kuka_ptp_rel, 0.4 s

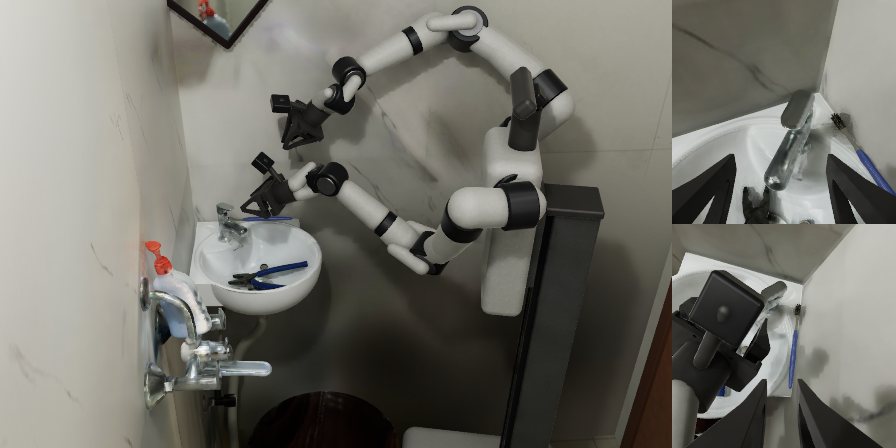R joints -122 27 -109 -80 128 33 15, 520 -107 283, 64 0 -77, 32 -91 27, 19. L joints 1 -29 -26 -106 -23 60 6, 608 -62 134, 88 -16 -45, -18 -98 -1, 56. Camera 159 1513 1181, 12 -82 -56, -99 -15 0

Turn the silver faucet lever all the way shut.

R: GRIP(19.9)
L: PTP_REL {A1 0.23, A2 0.01, A3 -0.62, A4 -1.08, A5 -0.19, A6 1.06, A7 0.07}
L: GRIP(55.5)
